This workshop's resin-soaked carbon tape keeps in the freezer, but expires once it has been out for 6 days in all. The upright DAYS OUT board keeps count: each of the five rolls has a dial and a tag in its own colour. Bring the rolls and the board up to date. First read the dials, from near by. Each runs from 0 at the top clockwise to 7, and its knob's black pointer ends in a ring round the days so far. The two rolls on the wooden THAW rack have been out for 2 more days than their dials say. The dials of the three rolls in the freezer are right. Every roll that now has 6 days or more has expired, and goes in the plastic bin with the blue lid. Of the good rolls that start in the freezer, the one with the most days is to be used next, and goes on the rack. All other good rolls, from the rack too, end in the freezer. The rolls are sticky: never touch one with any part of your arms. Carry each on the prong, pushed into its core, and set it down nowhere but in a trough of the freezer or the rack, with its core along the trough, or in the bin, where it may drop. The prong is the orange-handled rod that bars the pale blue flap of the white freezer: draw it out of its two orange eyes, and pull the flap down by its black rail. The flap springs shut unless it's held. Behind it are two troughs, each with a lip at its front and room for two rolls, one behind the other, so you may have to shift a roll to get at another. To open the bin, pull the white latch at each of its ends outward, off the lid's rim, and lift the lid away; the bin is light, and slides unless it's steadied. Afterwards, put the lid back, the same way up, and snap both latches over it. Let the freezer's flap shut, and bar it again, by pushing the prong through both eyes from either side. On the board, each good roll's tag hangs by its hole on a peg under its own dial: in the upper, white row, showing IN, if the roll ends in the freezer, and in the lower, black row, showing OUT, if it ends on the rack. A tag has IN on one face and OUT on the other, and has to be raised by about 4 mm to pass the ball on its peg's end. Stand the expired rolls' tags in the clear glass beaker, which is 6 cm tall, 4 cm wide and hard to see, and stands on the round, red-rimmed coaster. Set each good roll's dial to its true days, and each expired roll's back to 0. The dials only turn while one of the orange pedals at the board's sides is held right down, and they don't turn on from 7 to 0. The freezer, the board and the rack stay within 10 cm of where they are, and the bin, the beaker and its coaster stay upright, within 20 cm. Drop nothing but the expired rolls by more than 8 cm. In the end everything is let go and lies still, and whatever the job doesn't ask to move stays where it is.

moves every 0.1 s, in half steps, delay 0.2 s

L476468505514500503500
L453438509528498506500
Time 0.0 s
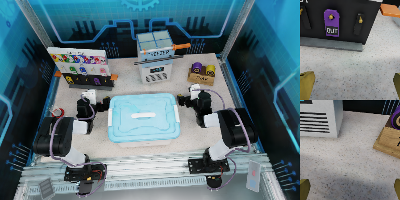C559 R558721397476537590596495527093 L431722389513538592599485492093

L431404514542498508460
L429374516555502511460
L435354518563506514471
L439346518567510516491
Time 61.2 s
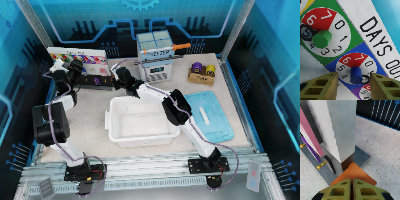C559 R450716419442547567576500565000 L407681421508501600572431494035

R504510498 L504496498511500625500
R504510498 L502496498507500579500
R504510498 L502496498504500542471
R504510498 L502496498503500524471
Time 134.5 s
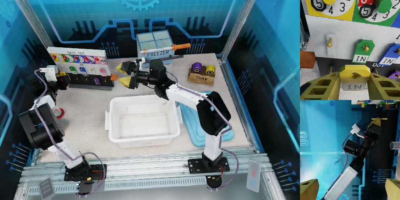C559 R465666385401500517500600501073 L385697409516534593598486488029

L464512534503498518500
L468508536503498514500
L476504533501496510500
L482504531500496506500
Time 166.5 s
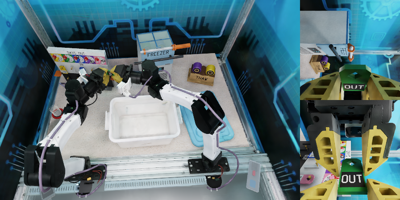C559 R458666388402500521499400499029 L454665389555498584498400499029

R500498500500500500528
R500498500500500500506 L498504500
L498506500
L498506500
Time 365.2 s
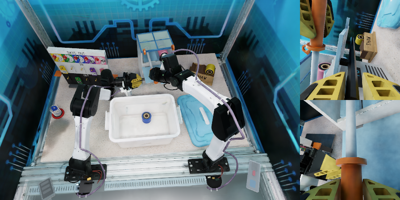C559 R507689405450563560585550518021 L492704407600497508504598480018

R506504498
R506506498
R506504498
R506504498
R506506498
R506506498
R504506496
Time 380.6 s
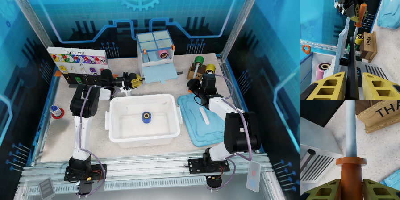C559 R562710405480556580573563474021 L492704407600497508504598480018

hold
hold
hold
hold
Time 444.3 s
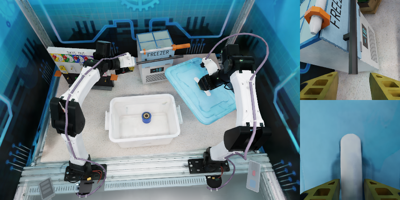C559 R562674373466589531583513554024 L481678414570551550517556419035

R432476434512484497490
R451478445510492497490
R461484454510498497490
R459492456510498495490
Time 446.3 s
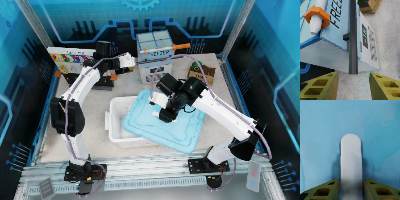C559 R517684341471595509537502593024 L481678414570551550517556419035

R406476525511446517490
R411476521511446517490
R419476515509452517490
R429478510509456517490
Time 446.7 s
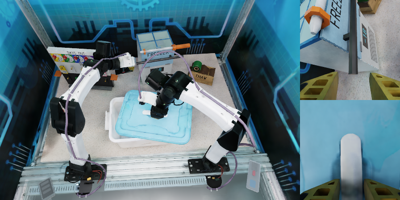C559 R505686346469595502512502599024 L481678414570551550517556419035

R452476503507470514490
R468484498505480512490
R476490499505488512490
R476494499503492512490
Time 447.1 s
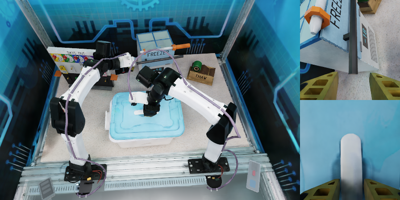C559 R498687347467594497494501600024 L481678414570551550517556419035

R478496501503494512490
R478500501503498510490
R480502501503500510490
R480502503503500510490
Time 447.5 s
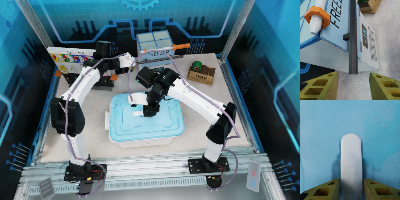C559 R498689347467594496491501600024 L481678414570551550517556419035

R480500503505500512490
R480498503505500512490
R484494501503502510490
R490488497503502510490
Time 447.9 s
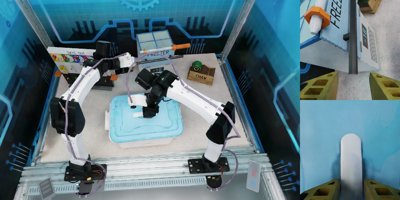C559 R497692348466594495490501599024 L481678414570551550517556419035

R492484498504502508490
R492482498504502508490
R494480498504504508490
R494480498504504508490
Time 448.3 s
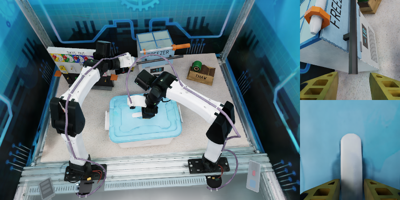C559 R496693348465594495489501599024 L481678414570551550517556419035

R494480498504504508490
R496480498504502506490
R496480500504504506490
R496484500504504506490
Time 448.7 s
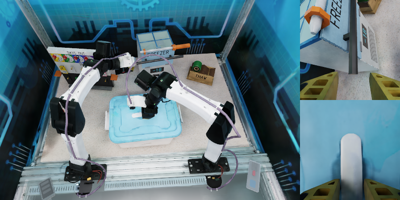C559 R496693347465594495489501599024 L481678414570551550517556419035

R496488504502504504490
R498494504
hold
hold
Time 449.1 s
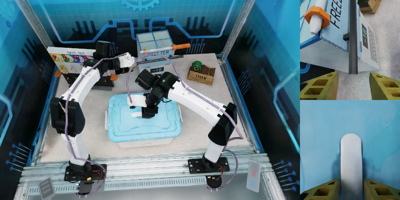C559 R496691347463593497490499600024 L481678414570551550517556419035

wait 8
R498506504
R498510506
R498510504
R498510502
R498512500
R500512500
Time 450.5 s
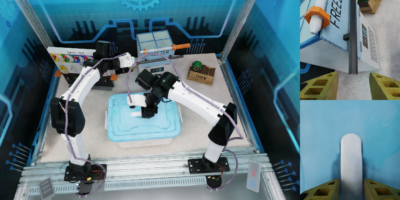C559 R495691347462592497491499600024 L481678414570551550517556419035

R500518500
R500524500
R502528498
R502530498
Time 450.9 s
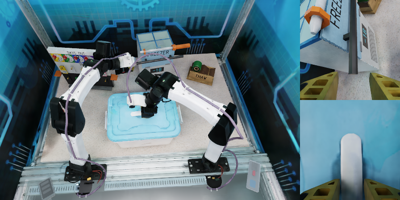C559 R495691348461592498491498600024 L481678414570551550517556419035

R502526498
R502526498
R500518498
R500512498
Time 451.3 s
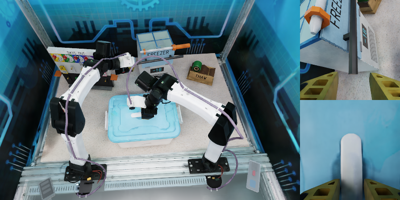C559 R495695348463593497491499600024 L481678414570551550517556419035

R502508496
R502508496
R502508496
R502508496
R502508498
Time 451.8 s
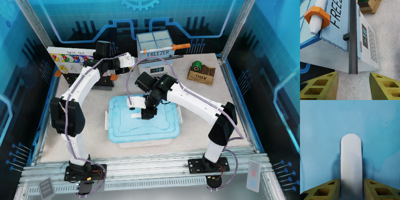C559 R495695348462593497491499600024 L481678414570551550517556419035

R502508498
R502508498
R502508498
R504508498
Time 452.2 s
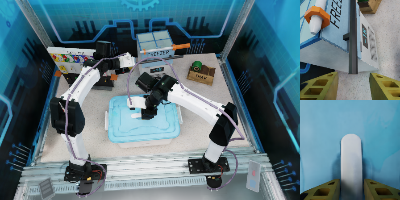C559 R495695348461592498491499600024 L481678414570551550517556419035

R504508500
R502508498
R502508498
R502508498
R504508500
R504508498
R504508498 L479504479496498496500
R502508498 L461510456492498492500
R502508500 L447512441491498487500
R504508500 L444486435497498482500
R504508500 L448468433501500478500
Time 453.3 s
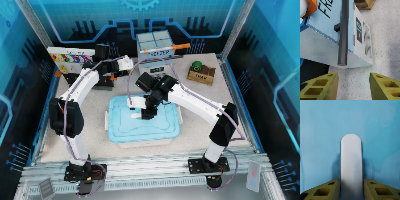C559 R495695348461592498491499600024 L475686409568556547519549415035

R502508498 L452468429501500478500
R502508498 L452476427499502476500
R502506498 L452484427497502476500
R504506500 L454488427497502478500
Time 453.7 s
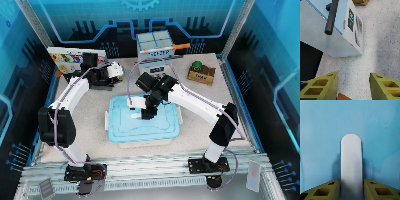C559 R495695348461592498491499600024 L465685399570552549526544414035

R502506498 L454488425497504478500
R502506498 L456488423497504478500
R502506498 L464488430497506480500
R504506500 L464496426495506480500
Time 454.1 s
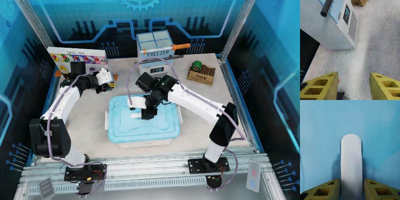C559 R495695348461592498491499600024 L456687391572549549533539414035

R504506500 L465502418491508479500
R502506500 L472506422491508481500
R502506498 L471506420489508481500
R502506498 L471508414489510479500
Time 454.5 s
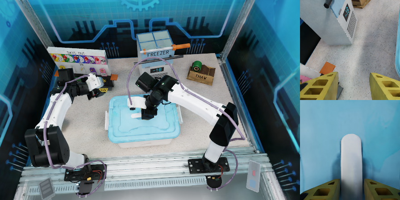C559 R495695348461592498491499600024 L446687382574544551539534414035

R502506500 L467512410487508479500
R504506500 L478520403485508477465
R502506500 L488526397486510473465
R502506498 L494530393486510471485
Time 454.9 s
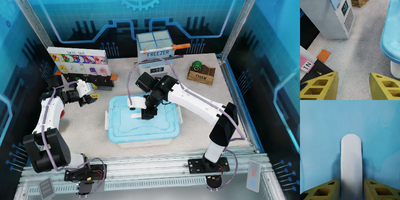C559 R495695348461592498491499600024 L437689374576542550542528413015

R502506498 L508538396486508469500
R502506498 L526546399484508467500
R502506500 L536550406484508467500
R504506500 L539544418486506469500
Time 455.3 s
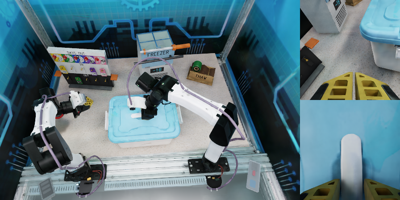C559 R495695348461592498491499600024 L433698361579540546542519411000

R504506500 L540538432488504471500
R502506498 L541532444490502471500
R502506498 L533518458491500475500
R502506498 L528512468493500478500
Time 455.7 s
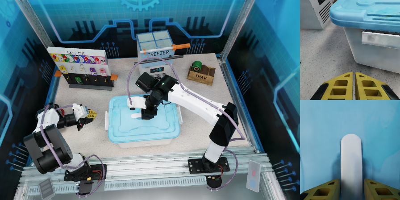C559 R495695348461592498491499600024 L438707350584536541541510409000

R502506500 L524508473495498480500
R502506500 L521510475495498480500
R502506500 L519506479497498482500
R502506500 L517504483497498484500
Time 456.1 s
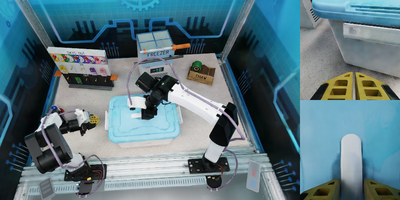C559 R495695348461592498491499600024 L441711346586533539540505409000

R502506500 L517502483497498484500
R502506500 L517504483497498484500
R502506500 L517504483497496484500
R502506498 L515500485499496486500
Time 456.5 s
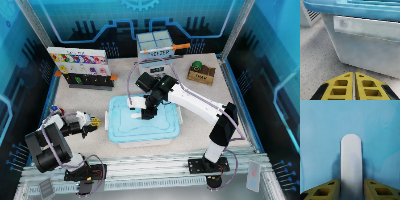C559 R495695348461592498491499600024 L442713345586532539540503408000

R502506498 L513494489499496486500
R502506498 L510488493499498486500
R504506500 L510488493499498486500
R504506500 L510488493497498486500
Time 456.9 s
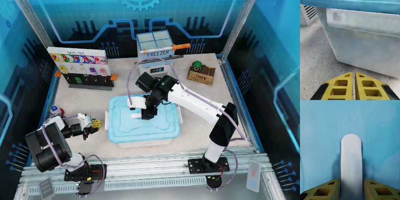C559 R495695348461592498491499600024 L442714344587532539540503408000

R502506500 L510486493497496486500
R502506498 L511488491497496488500
R502506498 L509492490495498490500
R502506500 L504494494496498494500
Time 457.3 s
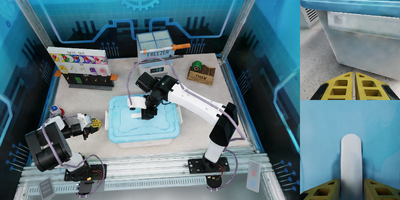C559 R495695348461592498491499600024 L443714344587528540541503409000

R502506500 L502494496
R502506500 L502498496
R502506498
R502506498
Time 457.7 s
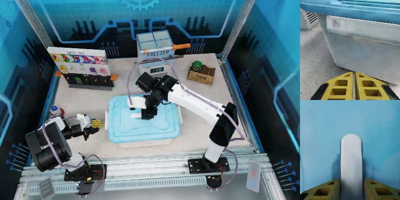C559 R495695348461592498491499600024 L444713343588526540542500409000

R504506500
R504506500
R502506500
R502506498
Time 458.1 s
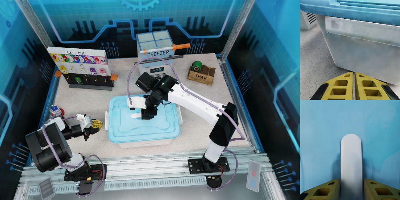C559 R495695348461592498491499600024 L444713343588526540542500409000

R502506498 L508502500
R502506500 L518502499
R502506500 L524502501
R502506500 L525502510
R502506498 L523502515
R502506498 L523500519
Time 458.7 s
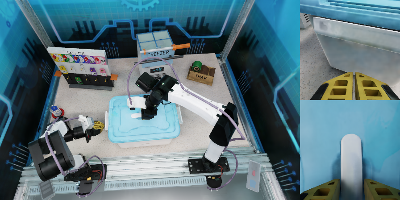C559 R495695348461592498491499600024 L448713340588527540542498409000

R502506500 L511496523
R504506500 L500494526506498500500
R504506500 L494494528508500500500
R502506500 L497496522508502502500
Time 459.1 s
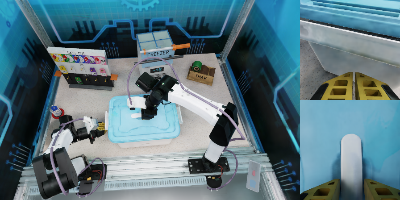C559 R495695348461592498491499600024 L451713340587527540543496410000

R502506498 L497482518510502503500
R502506498 L497466518512502505500
R502506498 L495454516512502505500
R502506500 L497444516512502505500
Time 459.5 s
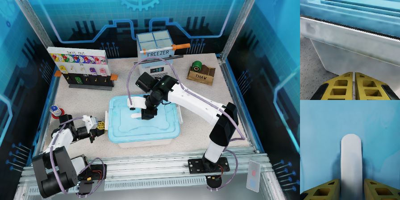C559 R495695348461592498491498600024 L451713341588527540543495410000

R504506500 L499446510508502502500
R504506500 L502450506
R502506498 L506454504
R502506498 L508456504
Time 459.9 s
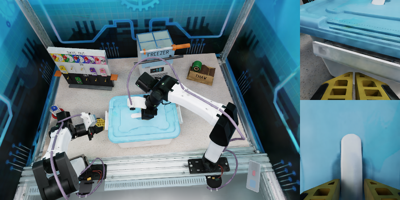C559 R495695348461592498491498600024 L450707342587527541543499410000

R502506498 L514460505
R504506500 L518464507
R504506500 L520470509
R502506500 L519476513506502502500
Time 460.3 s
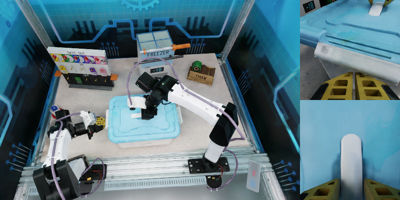C559 R495695348461592498491498600024 L452703342587527541543497410000

R502506498 L511486515
R500506500 L509488513508504500500
R498506498 L507488510510504501500
R498506498 L508488508512506501500
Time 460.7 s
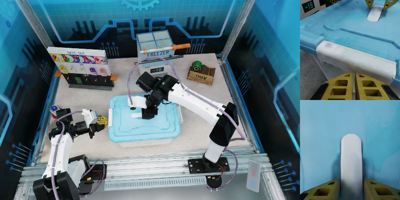C559 R495695348461592498491499600024 L454701342586528541545494411000

R498506498 L508488508512506501500
R498506498 L508488508514506503500
R498506498 L508488508514506503500
R498506496 L506488508514506501500
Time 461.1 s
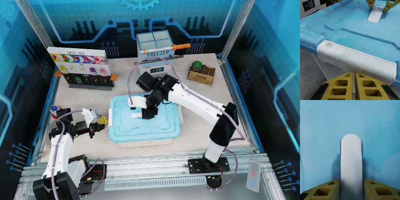C559 R496695348462592498491499600024 L454701342586528541545493411000

R496506496 L506490506514506501500
R496506496 L506490506514506501500
R496506496 L506488506512506501500
R496506496 L506488506512506501500
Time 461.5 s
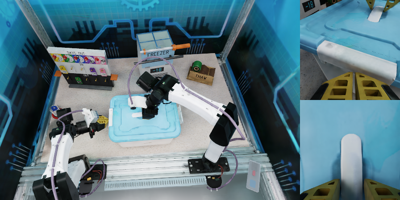C559 R496695348462592498492499600024 L454701342586528541545494411000

R496506496 L506490504512506501500
R496506496 L506490504512506501500
R496506496 L506490504510506501500
R496506496 L506490504510504501500
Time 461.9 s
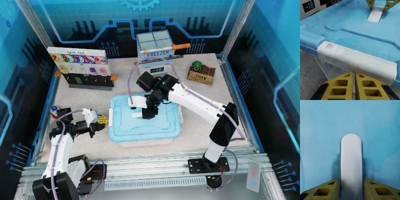C559 R496695348462592498492499600024 L454701342586529541544495411000

R496506496 L506490504510504501500
R496506496 L504490504510504499500
R496506494 L504490502510504501500
R494506494 L504490502508504500500
